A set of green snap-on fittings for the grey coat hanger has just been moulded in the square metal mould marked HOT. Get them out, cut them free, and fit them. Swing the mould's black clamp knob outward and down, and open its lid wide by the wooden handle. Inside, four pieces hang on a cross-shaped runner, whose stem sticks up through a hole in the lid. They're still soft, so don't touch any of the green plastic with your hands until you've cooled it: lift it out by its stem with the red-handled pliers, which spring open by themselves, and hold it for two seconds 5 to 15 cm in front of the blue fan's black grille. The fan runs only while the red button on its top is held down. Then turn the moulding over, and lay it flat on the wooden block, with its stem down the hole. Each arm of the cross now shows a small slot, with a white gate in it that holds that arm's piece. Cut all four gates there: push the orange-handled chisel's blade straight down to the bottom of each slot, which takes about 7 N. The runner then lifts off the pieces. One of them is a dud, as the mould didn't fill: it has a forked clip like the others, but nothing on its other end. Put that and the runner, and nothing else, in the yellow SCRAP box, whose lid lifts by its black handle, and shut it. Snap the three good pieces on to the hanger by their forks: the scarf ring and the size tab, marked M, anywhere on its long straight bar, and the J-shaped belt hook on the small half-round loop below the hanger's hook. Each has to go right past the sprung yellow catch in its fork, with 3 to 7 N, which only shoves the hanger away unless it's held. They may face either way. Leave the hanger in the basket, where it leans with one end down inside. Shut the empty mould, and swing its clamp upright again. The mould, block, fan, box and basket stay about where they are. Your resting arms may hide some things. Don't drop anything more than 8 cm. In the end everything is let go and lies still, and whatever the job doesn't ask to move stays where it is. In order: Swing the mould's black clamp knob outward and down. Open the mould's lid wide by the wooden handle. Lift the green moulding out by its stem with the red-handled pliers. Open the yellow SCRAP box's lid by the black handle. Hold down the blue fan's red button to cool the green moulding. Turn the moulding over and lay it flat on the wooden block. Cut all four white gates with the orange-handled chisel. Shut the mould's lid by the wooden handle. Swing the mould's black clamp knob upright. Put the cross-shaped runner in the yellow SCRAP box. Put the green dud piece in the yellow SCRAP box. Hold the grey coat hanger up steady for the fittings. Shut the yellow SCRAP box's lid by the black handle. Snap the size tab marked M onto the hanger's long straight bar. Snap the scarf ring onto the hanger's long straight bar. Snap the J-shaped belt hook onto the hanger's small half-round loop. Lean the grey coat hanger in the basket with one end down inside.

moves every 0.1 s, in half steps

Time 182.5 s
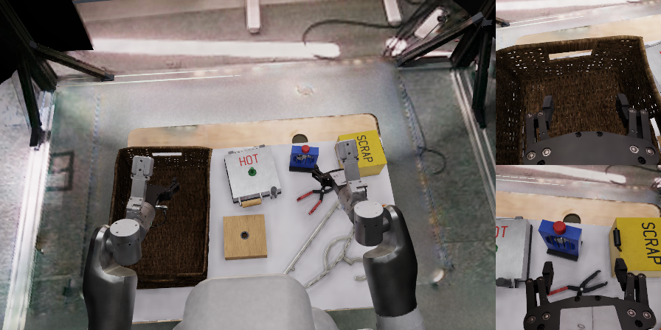C566 R546765369484559579598499521070e580754247 L436766359507561579600500491070e418753235

R488506499495486493463
R474512495491472487463
R474514497492466483475
R474516497490466481493
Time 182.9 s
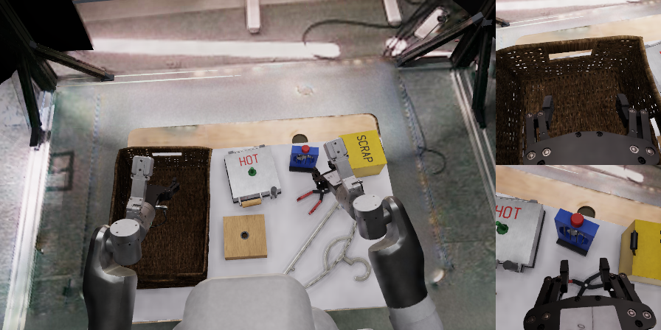C566 R541768368474565571592493540035e589749253 L436766359507561579600500491070e418753235

R474516497490466481500e575446560
R472512497490466483500e572440563
R478514498490466481500
R478512500492466481500
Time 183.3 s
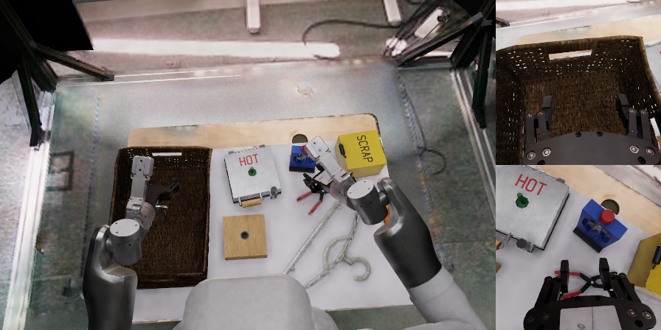C566 R534771366466574558577487562034e601738265 L436766359507561579600500491070e418753235

R478512502492466481500
R478512502492468481500
R478512502492468483500
R476512502492466483500e513438570
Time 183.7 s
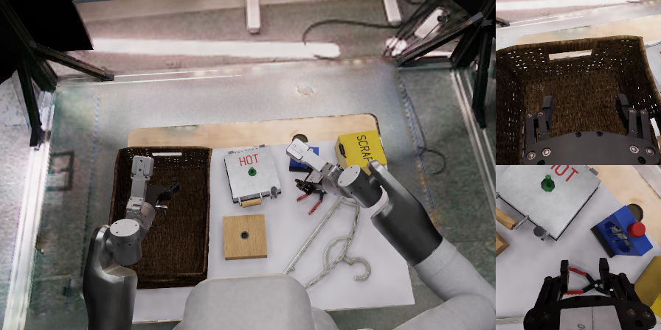C566 R528774365462582543558485580034e605728278 L436766359507561579600500491070e418753235

R478512502492466481500e505438571
R478510502492466481500
R478510504492468483500
R474510503492468483500
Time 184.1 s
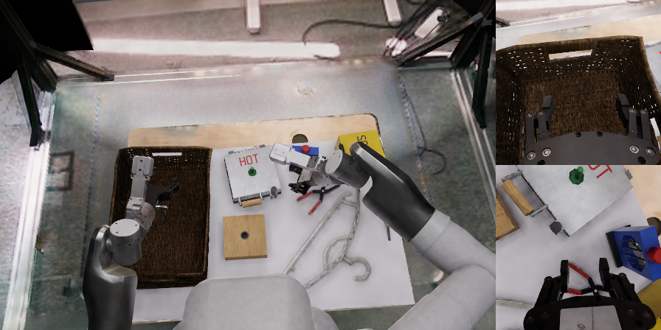C566 R524777364463588529537486592034e605719290 L436766359507561579600500491070e418753235

R472512501492466483500
R470510501492466483500
R472510501492466483500
R472510501492466483500
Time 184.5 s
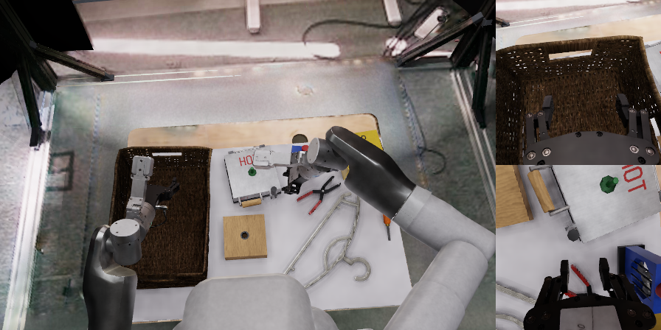C566 R517781362470595512508491599034e597711302 L436766359507561579600500491070e418753235

R483506504495482489500
R485506505497484492500
R486510499495480489500
R480508498495480489500
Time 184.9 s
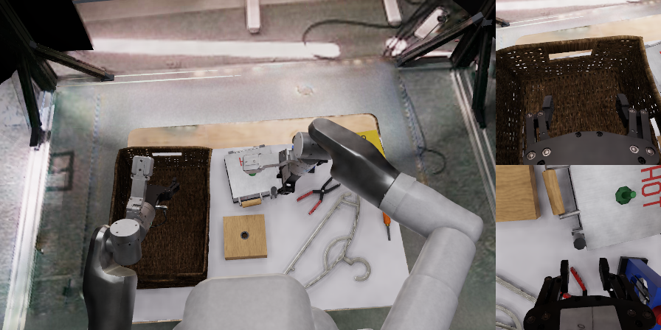C566 R514782362475597504494495600034e590708308 L436766359507561579600500491070e418753235

R488502503497488494500
R492502503498490496500e482474520
R492506501497488494500e478470522
R490506501497484492500
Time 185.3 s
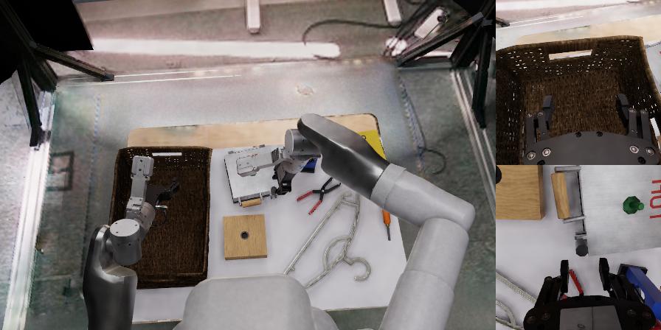C566 R512783362478598500486497599034e586704312 L436766359507561579600500491070e418753235

R486504501497484492500
R490504501497488494500
R496502502498494496500
R502500504e495486506
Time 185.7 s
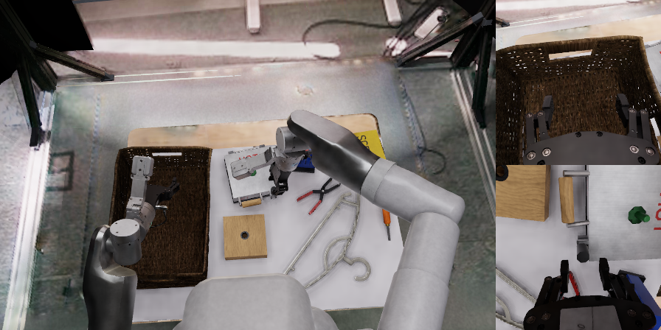C566 R510784361483598495478501598034e582703315 L436766359507561579600500491070e418753235

Re500486504
hold
hold
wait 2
R500526498500502500500
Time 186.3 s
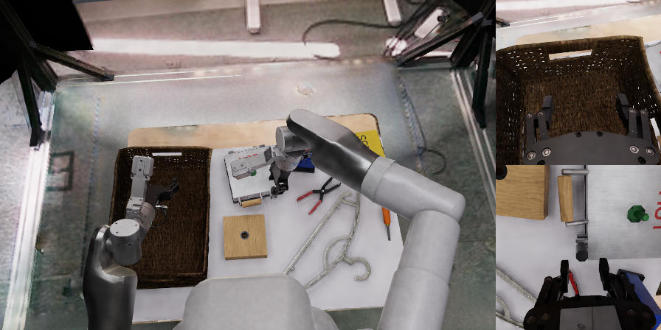C566 R510785362483598496478500598034e581702315 L436766359507561579600500491070e418753235

R500554496
R504554484
R506538480
R506516477
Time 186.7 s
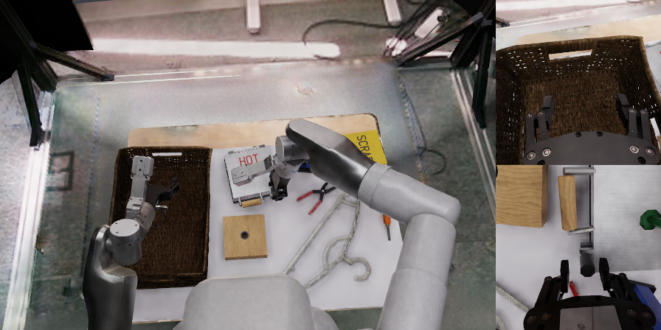C566 R510793360483598496479500598034e581705314 L436766359507561579600500491070e418753235

R509504471
R509502469e523490492
R509506467e523492492
R511510469
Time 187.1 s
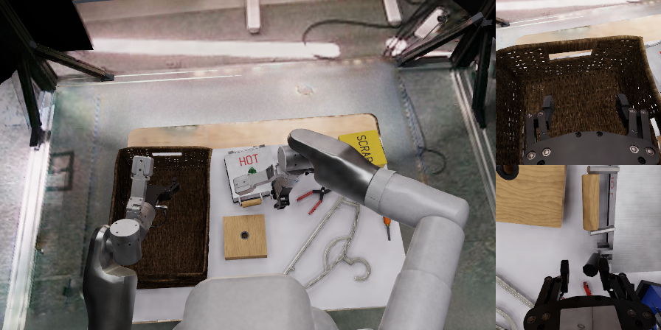C566 R511793355483598496479500598034e584705313 L436766359507561579600500491070e418753235

R509514469
R509520469
R507524469
R506516480
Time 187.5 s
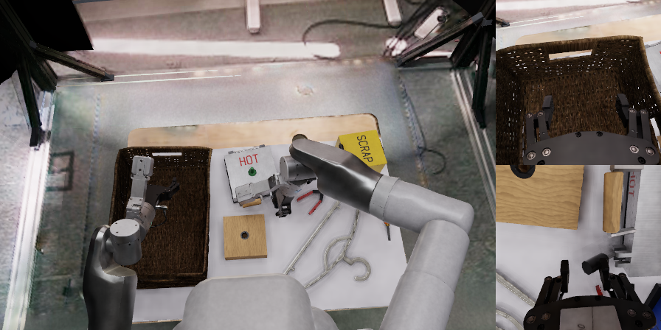C566 R513797349483598496479500598034e587706311 L436766359507561579600500491070e418753235

R505508490
R486474503500502504500
R467444507499502508500
R442456516499500512500
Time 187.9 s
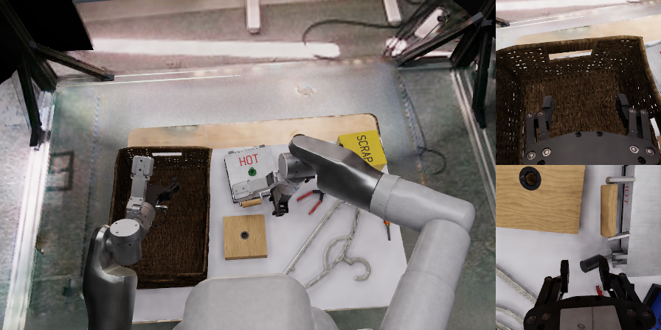C566 R508791350479598496480500598034e586705312 L436766359507561579600500491070e418753235

R432486519499498514500
R439504512497500512500
R465506507497500508500
R473514505
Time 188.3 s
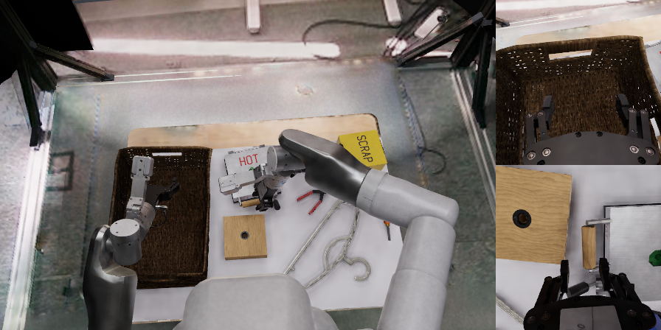C566 R498791353473596494479500598034e581707314 L436766359507561579600500491070e418753235

R475520506498502504500
R476520502497500506500
R484516502
R492516501
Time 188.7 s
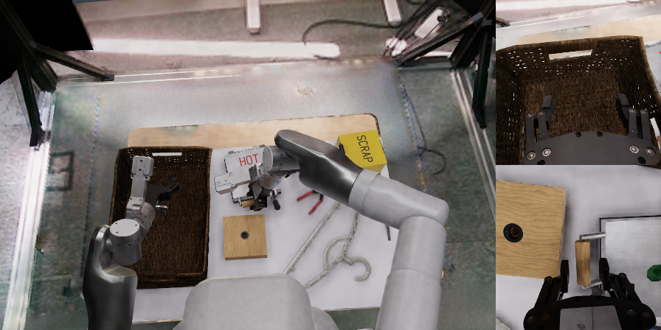C566 R494794354470595493479500598034e577710314 L436766359507561579600500491070e418753235

R494516499
R498518498
R500518498
R502518498
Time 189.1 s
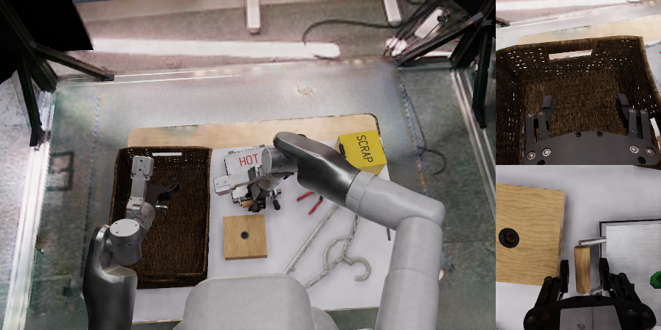C566 R494797354470595493479500598034e576711314 L436766359507561579600500491070e418753235

R502514498
R500510498
R500504498
hold
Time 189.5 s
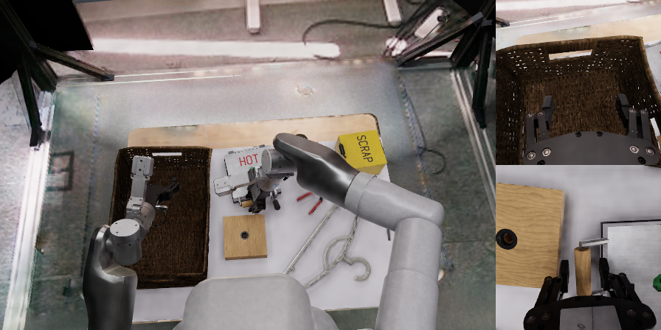C566 R494798354470595493479500598034e576712314 L436766359507561579600500491070e418753235

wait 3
R502502500500500500492
R502502500500500500492
R502502500500500500484
R502500500500500500484
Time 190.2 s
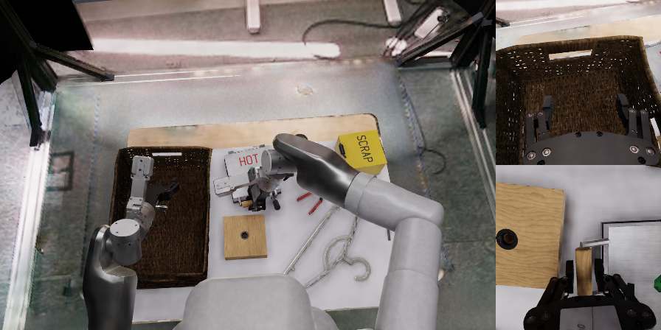C566 R494799353470595493479500598020e576712314 L436766359507561579600500491070e418753235

R502500500500500500486
R500500502500500500489
R500500502500502500493
R502500502500502500493
